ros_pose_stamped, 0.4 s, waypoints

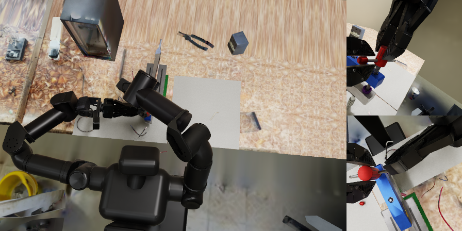R 335 23 221, 1 3 -100, 90 -44 -1, 30. L 339 72 203, 12 -97 -23, -54 13 -83, 15. Camera -20 -146 1445, 28 3 -96, 13 -99 0
right_pose: {position: {x: 0.3347, y: 0.0231, z: 0.2213}, orientation: {x: -0.850, y: -0.527, z: -0.010, w: 0.010}}
right_gripper: {position: 0.0297}
left_pose: {position: {x: 0.3390, y: 0.0723, z: 0.2033}, orientation: {x: 0.256, y: -0.742, z: 0.606, w: 0.128}}
left_gripper: {position: 0.0155}

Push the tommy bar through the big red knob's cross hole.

right_pose: {position: {x: 0.3347, y: 0.0231, z: 0.2213}, orientation: {x: -0.850, y: -0.527, z: -0.009, w: 0.009}}
right_gripper: {position: 0.0000}
left_pose: {position: {x: 0.3360, y: 0.0721, z: 0.2000}, orientation: {x: 0.169, y: -0.725, z: 0.666, w: 0.045}}
left_gripper: {position: 0.0000}
